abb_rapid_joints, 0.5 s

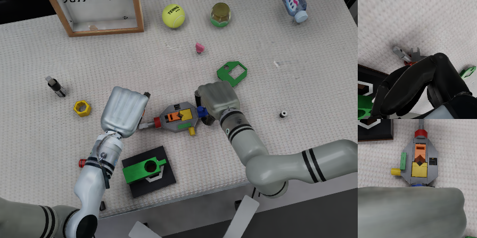R joints 55 -110 22 -90 -17 75 -62, 408 -63 13, -4 49 -87, 100 7 0, 28, tips -16 97 109, -33 122 134, -29 87 77, -41 86 60, -60 81 54. L joints -58 -97 8 -87 54 76 38, 424 93 73, 10 -43 -90, 76 -55 35, 15, tips 15 96 107, 41 110 135, 36 84 80, 49 85 63, 64 81 53. Camera 154 62 770, 31 -8 -95, -22 -98 0
T_ROB_R: MoveAbsJ [54.5,-110.1,22.3,-89.9,-17.1,74.5,-62.4], vmax, fine, tool0;
T_ROB_R: g_MoveTo 27.9;
T_ROB_R: Set_thumb [-15.9,97.2,108.9];
T_ROB_R: Set_index [-32.5,122.2,134.4];
T_ROB_R: Set_middle [-28.7,87.0,77.5];
T_ROB_R: Set_ring [-40.9,86.0,60.1];
T_ROB_R: Set_little [-59.8,80.6,54.3];
T_ROB_L: MoveAbsJ [-57.7,-96.8,8.4,-86.9,54.4,76.3,38.4], vmax, fine, tool0;
T_ROB_L: g_MoveTo 15.4;
T_ROB_L: Set_thumb [14.9,96.3,107.1];
T_ROB_L: Set_index [40.5,110.2,135.4];
T_ROB_L: Set_middle [35.5,84.2,80.4];
T_ROB_L: Set_ring [48.6,85.4,63.4];
T_ROB_L: Set_little [64.1,81.1,53.1];

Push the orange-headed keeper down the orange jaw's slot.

T_ROB_R: g_MoveTo 0.0;
T_ROB_R: Set_thumb [-16.2,96.7,109.6];
T_ROB_R: Set_index [-32.5,121.8,134.3];
T_ROB_L: MoveAbsJ [-56.9,-101.7,-2.5,-92.7,44.0,77.4,35.1], vmax, fine, tool0;
T_ROB_L: g_MoveTo 0.0;
T_ROB_L: Set_thumb [15.0,96.2,107.2];
T_ROB_L: Set_little [64.2,81.1,53.2];
